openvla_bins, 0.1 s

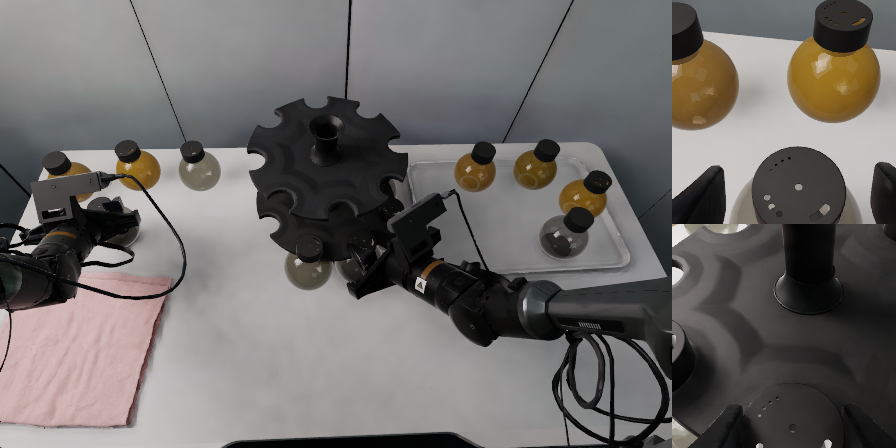R 47 30 659, -56 -30 77, 79 -48 38, 41. L -397 -26 699, -19 -43 88, 98 -18 13, 63. Camera 687, 2 -55 -84

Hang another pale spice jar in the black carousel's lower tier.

134 124 132 127 131 132 91 128 128 129 128 128 128 163
